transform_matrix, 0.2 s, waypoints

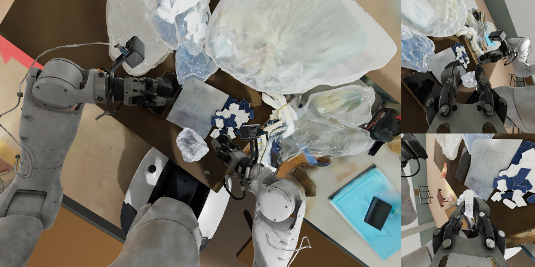R 319 3 134, 23 78 -58, 32 -63 -71, 17. L 384 182 211, 33 -88 -35, -56 -48 67, 30. Camera 369 78 728, -8 -3 -100, 42 -91 0
right matrix: 0.920 0.316 0.234 0.319 0.017 -0.627 0.779 0.003 0.393 -0.712 -0.582 0.134; gripper: 0.017
left matrix: 0.757 -0.565 0.329 0.384 0.021 -0.482 -0.876 0.182 0.653 0.670 -0.353 0.211; gripper: 0.030

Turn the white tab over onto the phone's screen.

right matrix: 0.875 0.455 0.162 0.338 -0.078 -0.198 0.977 0.024 0.477 -0.868 -0.138 0.176; gripper: 0.014
left matrix: 0.852 -0.520 0.050 0.364 0.011 -0.078 -0.997 0.103 0.523 0.850 -0.060 0.196
